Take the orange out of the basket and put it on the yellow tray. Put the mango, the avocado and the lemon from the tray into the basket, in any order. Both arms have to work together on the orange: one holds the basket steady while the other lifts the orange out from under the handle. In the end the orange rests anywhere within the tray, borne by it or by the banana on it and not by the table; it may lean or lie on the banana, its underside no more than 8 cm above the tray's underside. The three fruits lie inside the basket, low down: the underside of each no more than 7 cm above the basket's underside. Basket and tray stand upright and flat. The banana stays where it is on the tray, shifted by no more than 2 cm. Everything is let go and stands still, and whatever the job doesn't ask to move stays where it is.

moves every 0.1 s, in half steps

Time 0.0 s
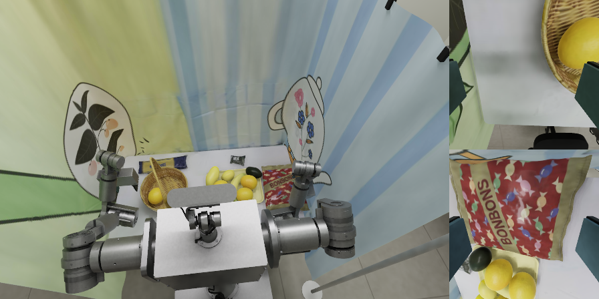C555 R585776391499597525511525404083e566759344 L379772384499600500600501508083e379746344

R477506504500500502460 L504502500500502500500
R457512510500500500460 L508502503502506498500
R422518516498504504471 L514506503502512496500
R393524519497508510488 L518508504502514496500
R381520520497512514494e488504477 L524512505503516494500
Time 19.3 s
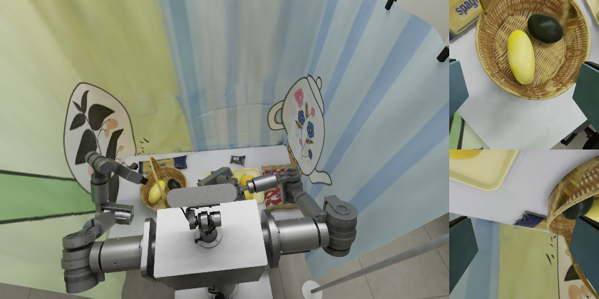C555 R478777403459578547421495439073e569729376 L396757393531593519582484445079e375743346

R621490481483512472500 L535372516509528487500
R618492484482510478500e547526493 L557382528516528486500
R622492487486512478500e540544480 L587420535517524488500
R621494479486516476500 L610452544519516488500e528478523
R617490482491514473500 L619494539515510488500e538510504
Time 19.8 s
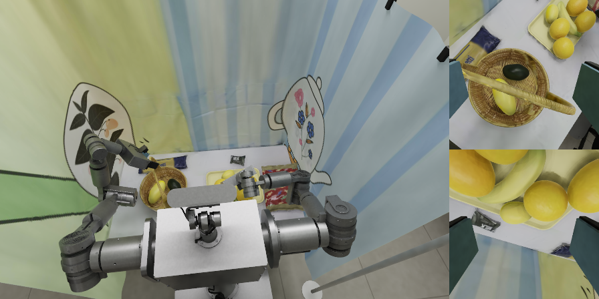C555 R512774398486591538414508449073e579731376 L418735403548584525567484427079e382730357

R614486484495514473500e514524485 L617528534509502489500
R586488489498512480500e503536476 L618552529505500488500
R554498486497508486500 L612566524503498488500
R527498495501502492500 L607578519499498490500
R504498500 L603584515497500490500e528544465
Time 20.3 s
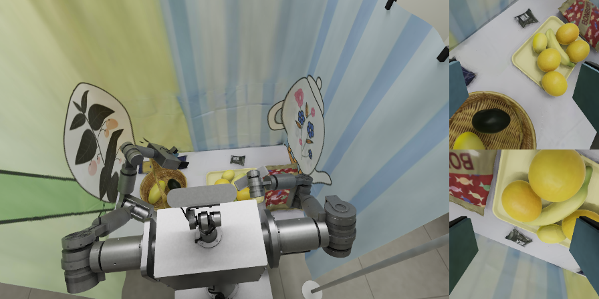C555 R529772396503593538413521456073e581735373 L450751411557577529566479428079e397742351

Re491516487 L599590512499498490500e516540465
Re490518485 L591596512499498492500
R498502496 L589598511497500492500
L588598509499500492500
L586598507499500492500e510514483
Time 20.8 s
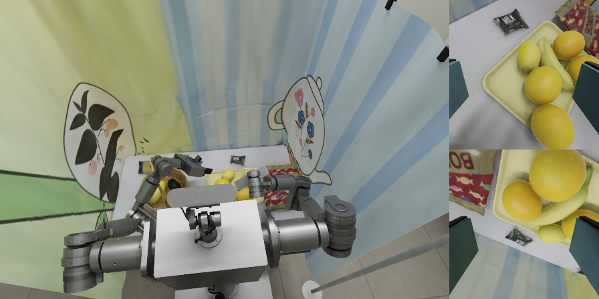C555 R529772396503592538413521456073e580737372 L476776415564570531565472429079e405750342

L582598507499500492500e504504496
Re491514489 L556580506500502496500
Re491514487 L542556502
L522526502
L504504498e487496507
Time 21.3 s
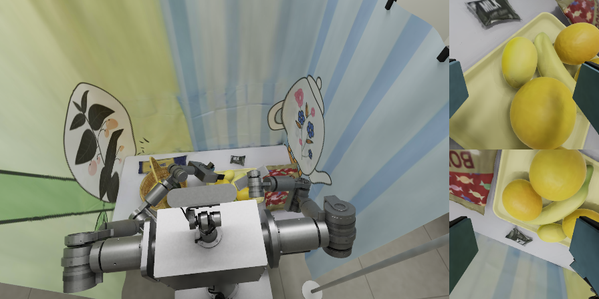C555 R529772396502592538413521456073e580738371 L488791417567568530563469429079e408751341

Le483498506
hold
hold
hold
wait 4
L517520508500498498495
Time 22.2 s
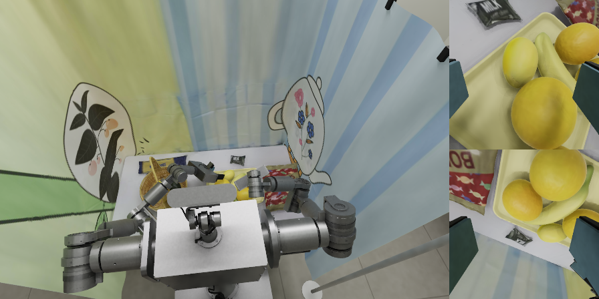C555 R529772396503592538413521456073e580739371 L488792417567568530564470429078e408749343

L535538516500498498495
L548548519498500500495e527466531
L556554526e538448544
L536540520
L523522512
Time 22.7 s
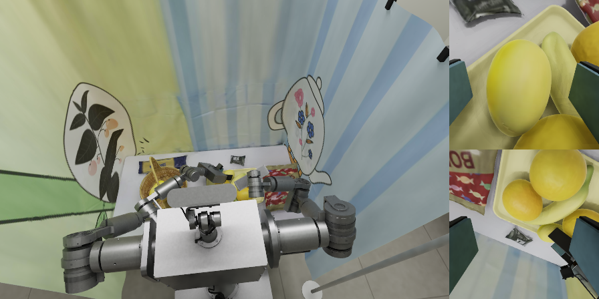C555 R529772396503592538413521456073e580739371 L499804422567568530564469429073e416741350

L515512508
L510508505
L506506505
L502504502
hold
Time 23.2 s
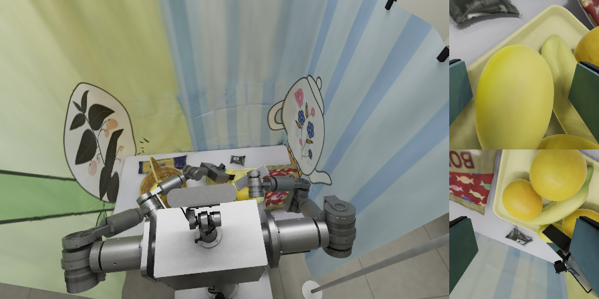C555 R529772396503592538413521456073e580739371 L502806423567568530564469430073e419735353

hold
hold
hold
L500500500500500498495
L500500500500500498495
L498502500500500500490
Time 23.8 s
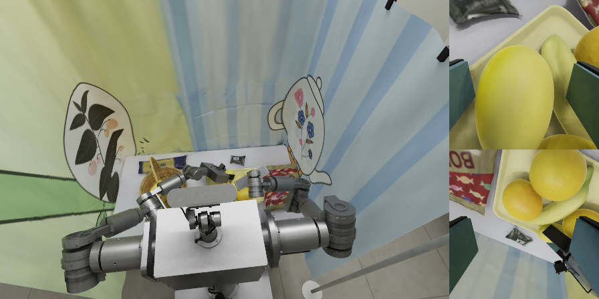C555 R529772396503592538413521456073e580739371 L502806423567568530563469429066e419735353

L500500500500500500490
L500500500500500500490
L500500500500500500490
L500500500500500500490
L500500500500500500490
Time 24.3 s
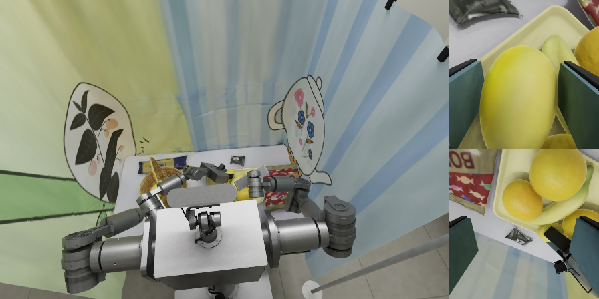C555 R529772396503592538413521456073e580739371 L502806423567568530563469429051e419735353

L500500500500500500490
L500500500500500500490
L500500500500500500495
L500500500500500500495
L496488504500500500495
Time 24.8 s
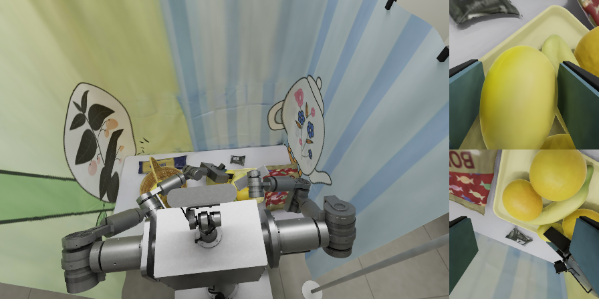C555 R529772396503592538413521456073e580739371 L502805423567568530563468429050e418735354

L491478505500500500505
L477462504501500506500
L466450500499502510500
L437442485496504522500
L408434472492504533500
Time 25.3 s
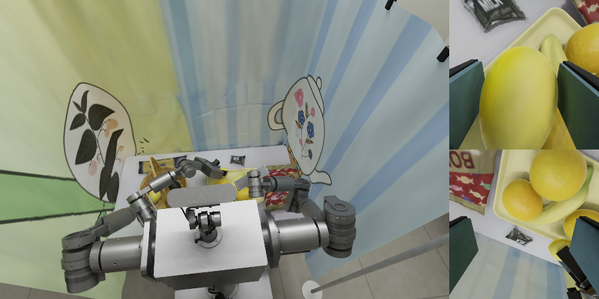C555 R529772396503592538413521456073e580739371 L490793421558577526566474429050e407736356

L397438465490502539500e456486515
L392446458487500545500e480478516
L392454452483498546500
L389462450481498548500
L389472448481498550500
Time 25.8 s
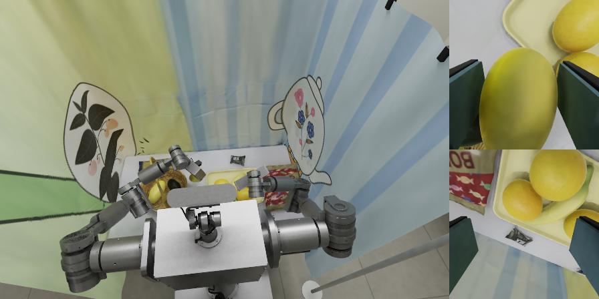C555 R529772396503592538413521456073e580739371 L459781407516598511573496432050e400729361

L387484446480496552500e521484508
L391510444481494548500e519516490
L402536439481492542500
L415556447495484528500
L432568457506478515500
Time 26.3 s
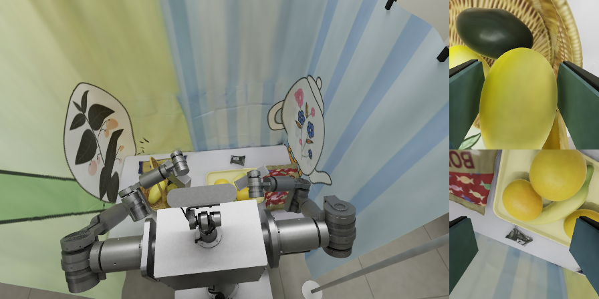C555 R529772396503592538413521456073e580739371 L432788393479598499578517440050e400733359

L451566465507482507500e480578444
L468556477508488501500e492572443
L482546482504492498500
L485538486502496500500
L489528493
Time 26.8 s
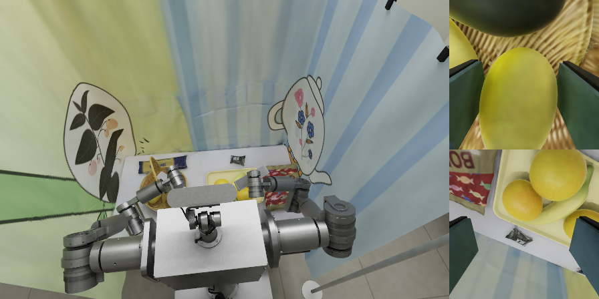C555 R529772396503592538413521456073e580739371 L425800388477597502583521448050e395746348

L492520495e511524475
L496510498e514520479
L503506494
hold
hold
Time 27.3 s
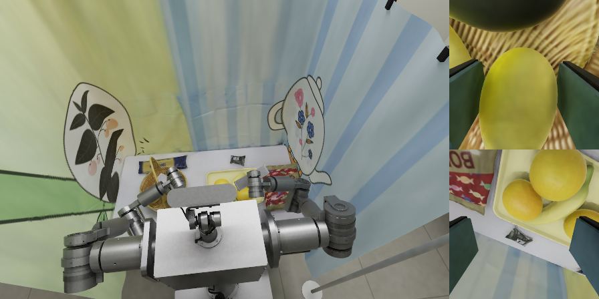C555 R529772396503592538413521456073e580739371 L424802387477597502583521448050e397749346

L500498500500498498519
L500498500500498498519
L504486502500500500508
L508472505e524496503
L519454514497504506500e544480519
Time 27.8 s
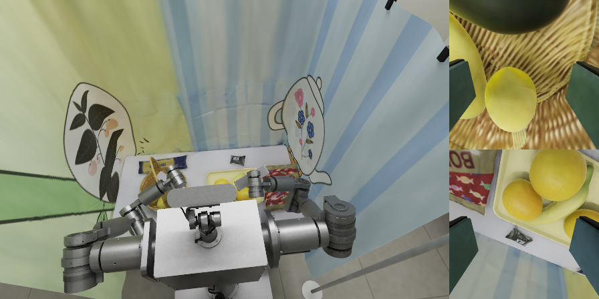C555 R529772396503592538413521456073e580739371 L425798388476597502583522448068e400747347

L530442517495506510500
L544418517498504504500
L555400512
L538416506498502498500
L514438497
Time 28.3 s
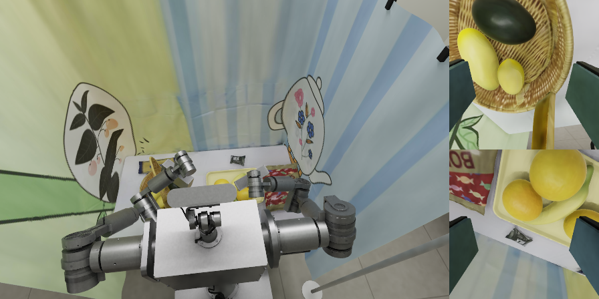C555 R529772396503592538413521456073e580739371 L434777391472596500580523445068e412736355

L504468496
L504494500e493490509
Le491494507
hold
hold
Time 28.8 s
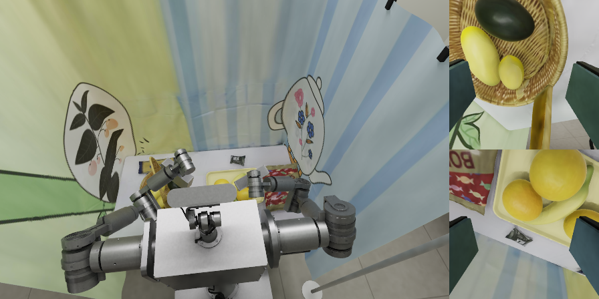C555 R529772396503592538413521456073e580739371 L435775390473596500580522444068e412734356

hold
hold
hold
hold
hold
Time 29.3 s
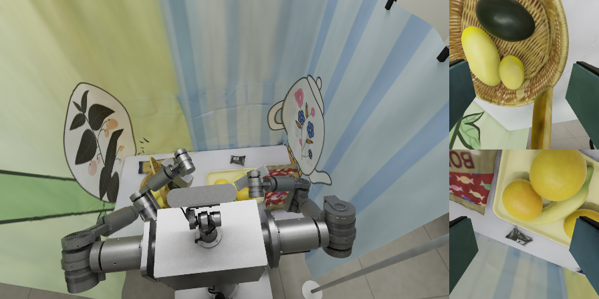C555 R529772396503592538413521456073e580739371 L435775390473596500580522444068e412734356

hold
hold
hold
hold
hold
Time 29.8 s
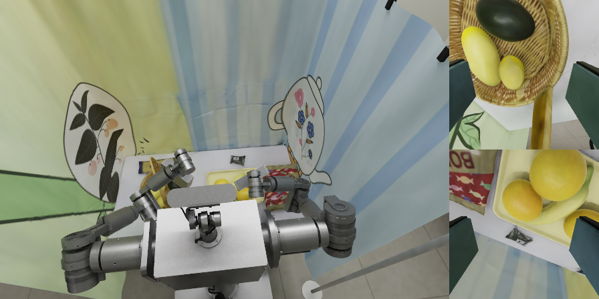C555 R529772396503592538413521456073e580739371 L435775390473596500580522444068e412734356

hold
hold
hold
hold
hold
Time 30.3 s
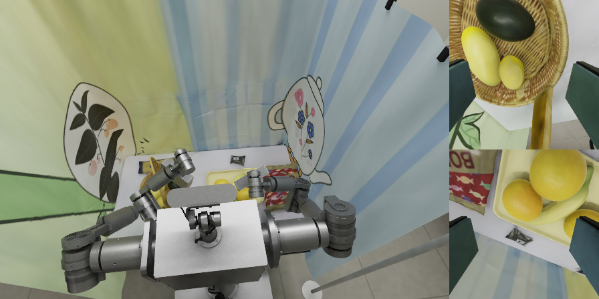C555 R529772396503592538413521456073e580739371 L435775390473596500580522444068e412734356

done
